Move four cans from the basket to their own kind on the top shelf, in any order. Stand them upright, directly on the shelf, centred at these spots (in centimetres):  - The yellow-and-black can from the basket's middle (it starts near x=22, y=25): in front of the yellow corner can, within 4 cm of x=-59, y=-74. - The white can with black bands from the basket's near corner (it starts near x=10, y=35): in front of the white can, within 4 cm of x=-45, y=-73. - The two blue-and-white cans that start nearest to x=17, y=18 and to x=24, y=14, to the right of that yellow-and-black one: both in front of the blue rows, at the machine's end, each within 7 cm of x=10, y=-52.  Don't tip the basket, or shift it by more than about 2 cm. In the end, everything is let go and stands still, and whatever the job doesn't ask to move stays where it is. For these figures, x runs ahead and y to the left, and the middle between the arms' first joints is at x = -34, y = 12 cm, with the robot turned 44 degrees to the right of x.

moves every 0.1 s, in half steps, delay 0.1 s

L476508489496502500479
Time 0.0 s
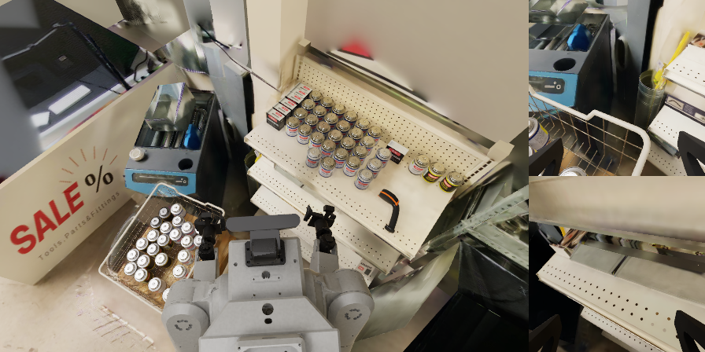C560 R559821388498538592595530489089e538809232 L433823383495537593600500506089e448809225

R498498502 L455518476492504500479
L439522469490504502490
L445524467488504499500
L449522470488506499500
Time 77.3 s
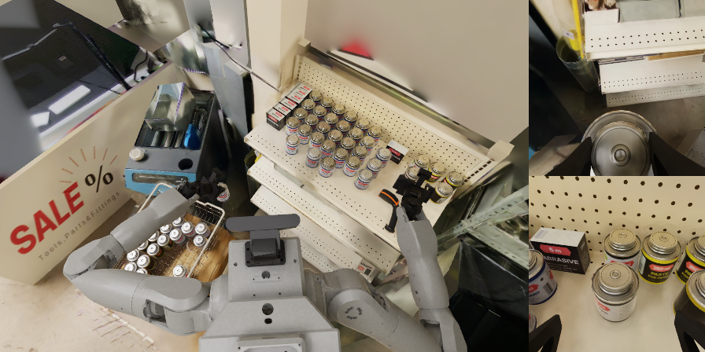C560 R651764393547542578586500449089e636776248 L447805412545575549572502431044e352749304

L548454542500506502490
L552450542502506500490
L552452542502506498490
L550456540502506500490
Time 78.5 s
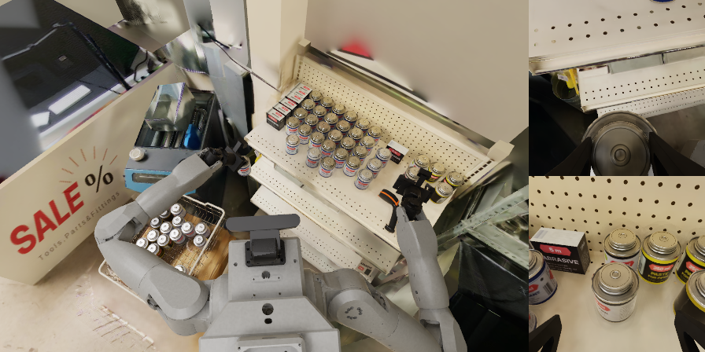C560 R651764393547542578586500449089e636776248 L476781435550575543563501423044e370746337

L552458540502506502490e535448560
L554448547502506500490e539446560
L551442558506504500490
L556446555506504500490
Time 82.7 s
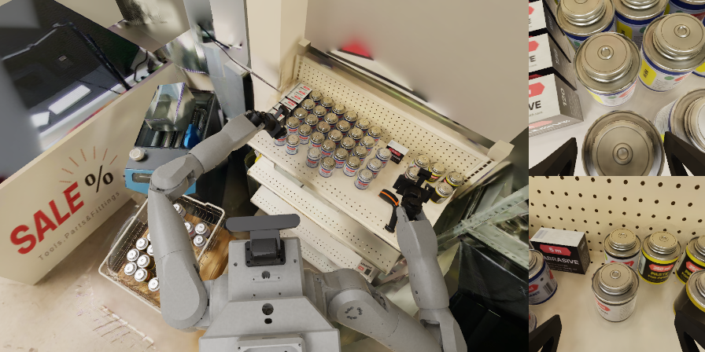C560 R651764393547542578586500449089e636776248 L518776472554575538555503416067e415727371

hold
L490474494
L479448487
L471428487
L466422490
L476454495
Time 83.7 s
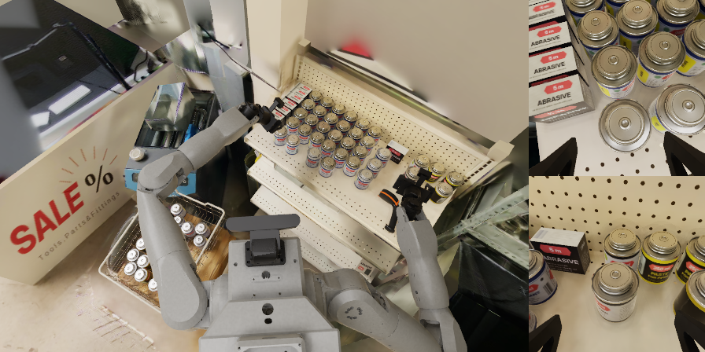C560 R651764393547542578586500449089e636776248 L513761469554575538555504416067e408720370

L502506498
hold
hold
hold
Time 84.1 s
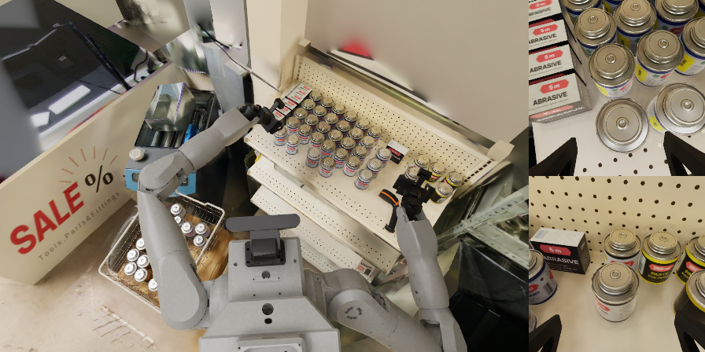C560 R651764393547542578586500449089e636776248 L513762468554575538554503416067e408721370

hold
hold
hold
hold
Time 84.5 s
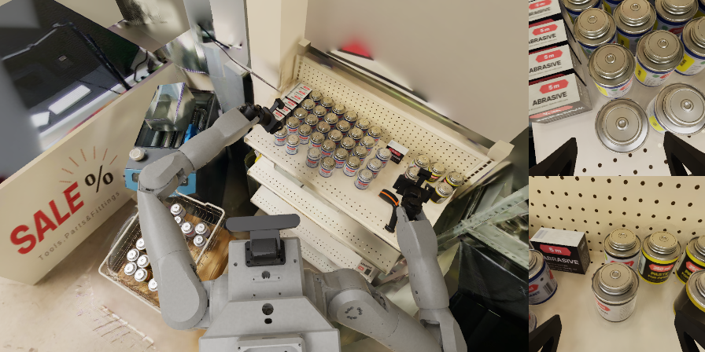C560 R651764393547542578586500449089e636776248 L513762468554575538554503416067e408721370

hold
hold
hold
hold
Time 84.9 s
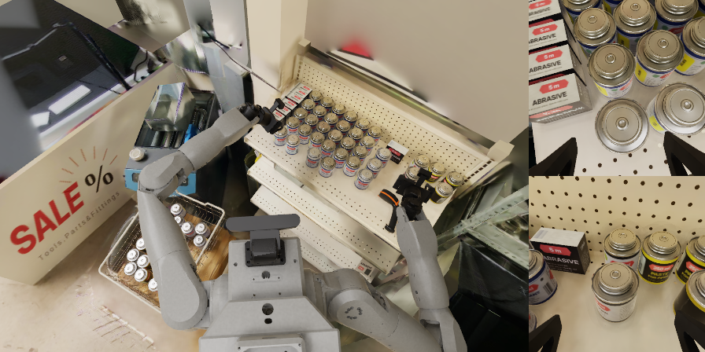C560 R651764393547542578586500449089e636776248 L513762468554575538554503416067e408721370

hold
hold
hold
hold
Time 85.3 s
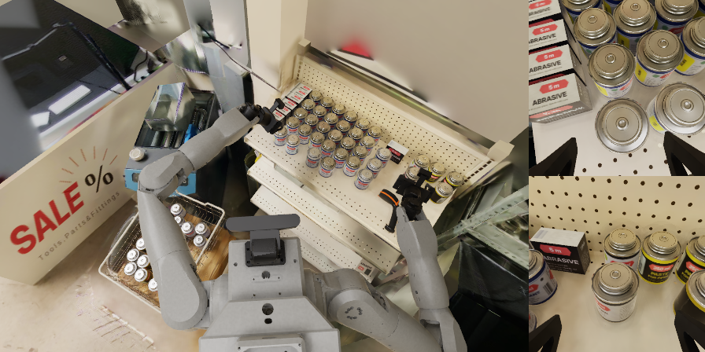C560 R651764393547542578586500449089e636776248 L513762468554575538554503416067e408721370

done
